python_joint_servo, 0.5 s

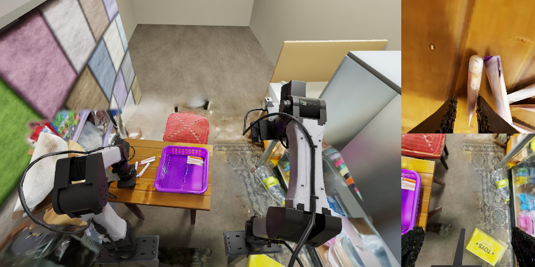R joints -14 78 98 -85 -6 -12, 275 -275 307, 43 0 -90, -1 -100 -1, 94. L joints 8 97 50 -45 -1 -88, 254 267 11, -3 0 -100, 99 11 -3, 23. Camera -125 -19 810, 64 -4 -76, -5 -100 1
right.servo_j([-0.240, 1.359, 1.711, -1.480, -0.099, -0.209])
right.gripper.move(0.094)
left.servo_j([0.144, 1.688, 0.875, -0.778, -0.010, -1.544])
left.gripper.move(0.023)

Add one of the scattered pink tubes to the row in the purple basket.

left.servo_j([0.143, 1.673, 0.890, -0.808, -0.009, -1.545])
left.gripper.move(0.001)
